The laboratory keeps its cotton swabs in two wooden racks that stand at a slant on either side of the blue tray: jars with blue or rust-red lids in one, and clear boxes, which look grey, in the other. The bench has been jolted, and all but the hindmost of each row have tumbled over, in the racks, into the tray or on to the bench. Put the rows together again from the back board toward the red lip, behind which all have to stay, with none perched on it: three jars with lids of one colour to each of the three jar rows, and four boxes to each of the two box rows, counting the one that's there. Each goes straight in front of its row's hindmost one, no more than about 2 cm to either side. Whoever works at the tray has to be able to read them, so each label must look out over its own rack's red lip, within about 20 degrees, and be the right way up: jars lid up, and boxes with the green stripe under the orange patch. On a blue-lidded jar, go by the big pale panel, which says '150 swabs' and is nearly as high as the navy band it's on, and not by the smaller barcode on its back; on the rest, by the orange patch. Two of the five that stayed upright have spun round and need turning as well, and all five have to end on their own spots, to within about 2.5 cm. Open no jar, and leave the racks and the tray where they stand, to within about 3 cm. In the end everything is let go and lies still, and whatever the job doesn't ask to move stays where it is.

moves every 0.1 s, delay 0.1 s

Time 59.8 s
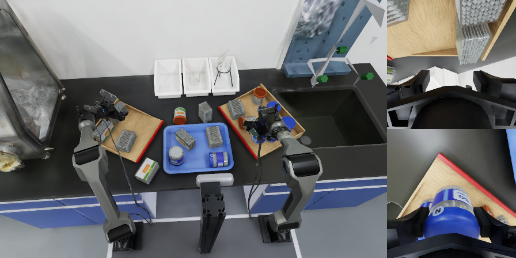C556 R577734395511597522409501542070 L407729433529568568413488549073

L487504500498500487500
L493503500499500487500
L497501501500499486500
L500501501500499486500
L502500501500500487500
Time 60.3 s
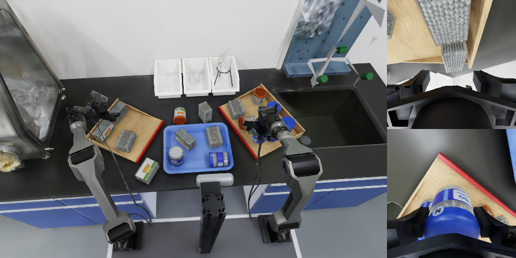C556 R577734395511597522409501542070 L397731433529569566413490549073

L503499501500500487500
L503499501501500487500
L502499501501499487500
L505499501501500487500
L508498502501500487500
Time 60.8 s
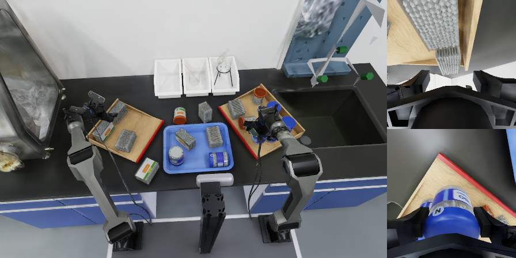C556 R577734395511597522409501542070 L394732433530569566413491549073

L511497501501500487500
L512497501501500487500
L512497501501500487500
L512497501501500487500
L511496502501499488500
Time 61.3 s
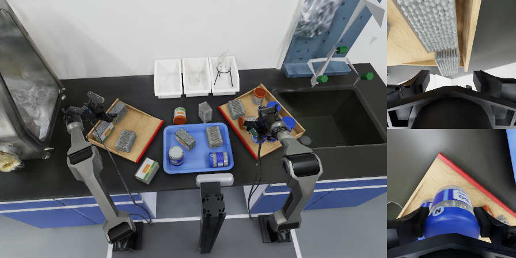C556 R577734395511597522409501542070 L394733432531569565414492550073

L509494503502499490500
L507493504502499492500
L506495503502499494500
L503496502501499496500
L502498501
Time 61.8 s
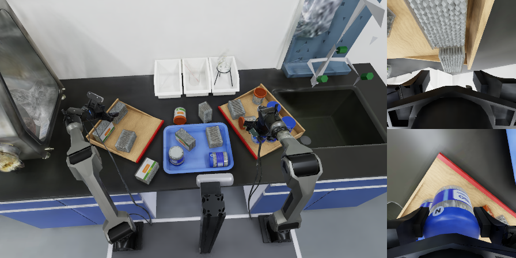C556 R577734395511597522409501542070 L396732433536565567413499549073

hold
hold
hold
R502509501499501501490 L504506506
R503518501498502502490 L508512512
R504524502497503503490 L509515517
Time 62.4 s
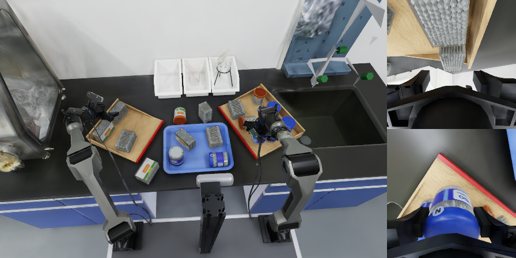C556 R577736395511597521409502542070 L396733434537565567412501548073

R504526502497504503490 L513515519
R504523503498503503490 L513512519
R504520503499502502490 L511509518
R503515502 L507505515
R503512502 L505503512502499502500
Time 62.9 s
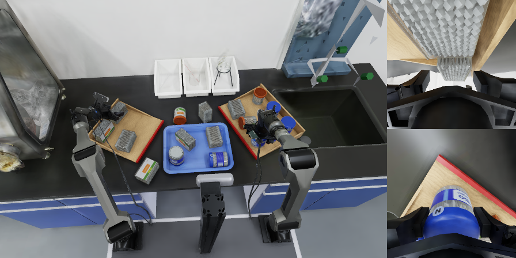C556 R579744395511598517410502544070 L400740439538565566413503548073

R502508501 L503500509502499503500
R502504501 L501498506502500503500
R501502500 L501498505
L501498504
R501502500501501502514 L502498504
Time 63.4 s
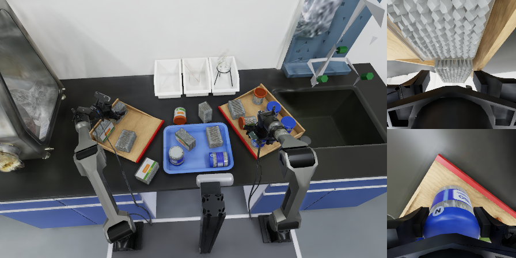C556 R579746396511598517410502544070 L400741441538564566412502548073

R501502500501501502511 L502498504
R500501500500501501507 L502498503501500502460
L500498502501500502460
L499499501501500501471
L499499500501500501485
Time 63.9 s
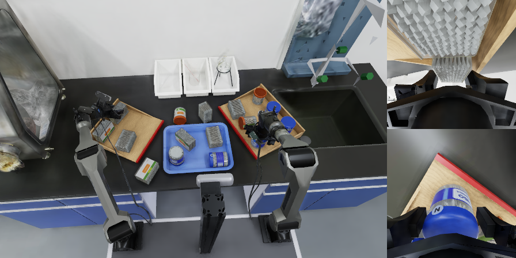C556 R579746396510598518411501546080 L401741442537564567412501548045

L499499500500500501484
L499499500500500501484
R499491497
R498482495
R497468493
R495457493
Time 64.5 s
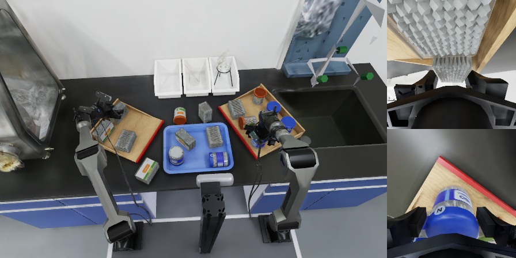C556 R579743394510598516411501546080 L401741442537565567412501548045

R495464495
R486467495503498503491 L499493500
R477469496505498505491 L499486500
R473467496506498507495 L500482500
R465476500508498509500 L510476500500498496490
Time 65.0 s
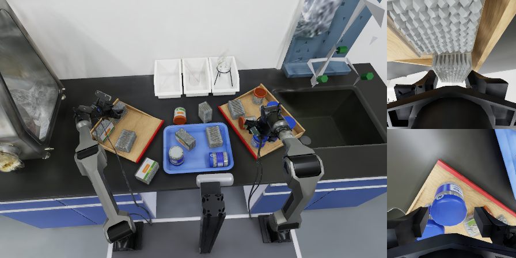C556 R574729392505598520411495545072 L400739442535566567412499548045

R458486503509498512500 L518472501500496494490
R456493505510498513500 L523470502499495493490
R455496506511500514500 L532473505499493491490
R454495507512501515500 L538479506499490489490
R456494508512501515500 L540482507499489488490
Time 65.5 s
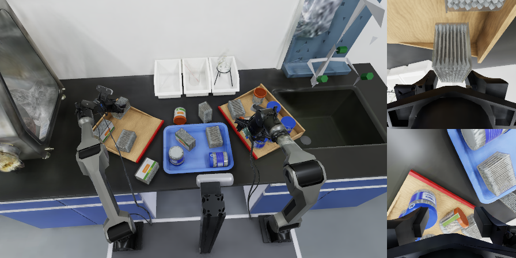C556 R559726392491595529412479542072 L408731443536564568410505543045

R457492509512502516500 L542484507499487486490
R457490510512503517500 L542483506499486485490
R459489510512504516500 L539483506500486486490
R459486511512504517500 L539482504501486486490
R459484512512505518500 L539481503501485485490
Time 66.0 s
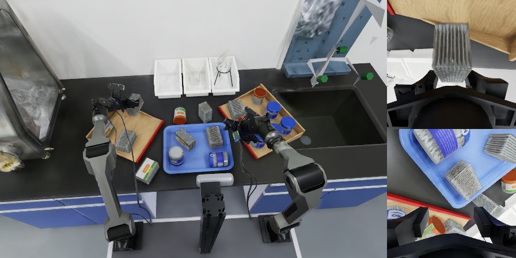C556 R541725392472587541420456540072 L427727446534561572406521526045

R463483512512505517500 L535482502501486486490
R463481513512507518500 L535482501501486486490
R463479514512508519500 L536482499501485485490
R468479513511508517500 L530484499502487487490
R469477514511509518500 L530482497502487486490
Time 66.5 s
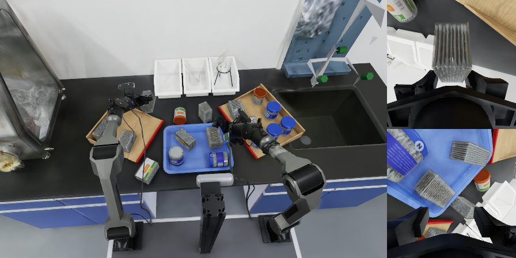C556 R527721394458575552434436539072 L443721445531555578408538509045

R469475515512510519500 L531481495502486486490
R474477515511509516500 L524484496502487488490
R476476516511511517500 L526482494503487487490
R475476518511512518500 L528481491503486485490
R481480516509511515500 L520484493503488488490
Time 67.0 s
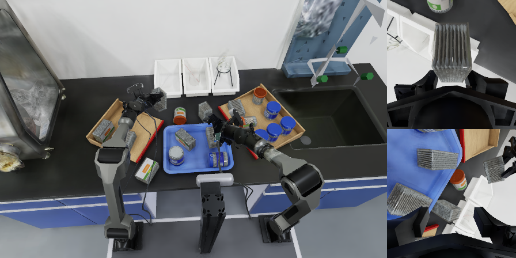C556 R515714397450560563453421539072 L457716442527548583416555496045

R482479517509512516500 L522483491503488487490
R481477518510513517500 L523482488503487486490
R487479517509511514500 L516486491503489490490
R487476517510513516500 L518484487503489488490
R485472519512514517500 L520482484504488486490
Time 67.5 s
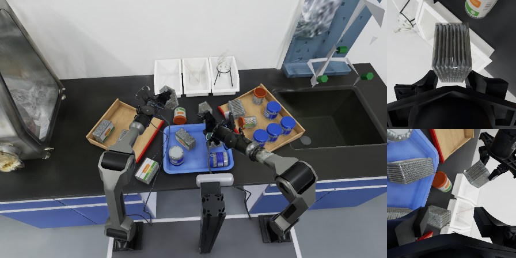C556 R508712399450549571472413541072 L467710438523542588429569486045

R489473517512512513500 L514487488503491490490
R489471517511514515500 L516485485505492489490
R490469518512515516500 L516484483506492489490
R493470517511513513500 L511486488506492492490
R494471515511513512500 L511484488506493493490
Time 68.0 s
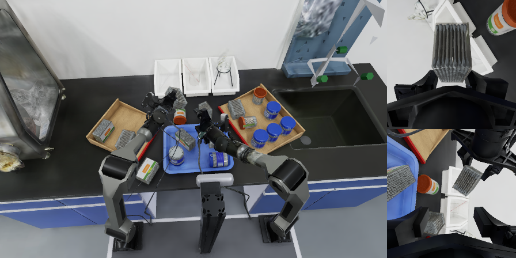C556 R501708403455535582496408538072 L477704430518534592450584478045

R495472514511513512500 L507484488506493494490
R495472513511513512500 L506486488506492493490
R497474510510510509500 L503489493505494497490
R498473509510510508500 L502491495505495498490
R498473508510510508500 L501492496505496499490
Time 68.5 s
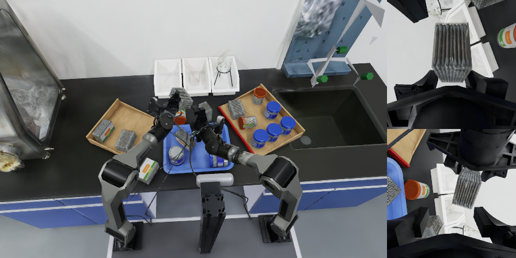C556 R499706406462528588512407534072 L481700425514530594464590477045

R498474508510510507500 L501492496505497500490
R499474507509509507500 L502492496505497500490
R499474506509508506500 L502493497505497501490
R500475505509506504500 L500495499505498503490
R499475505510508506500 L499496502505499504490
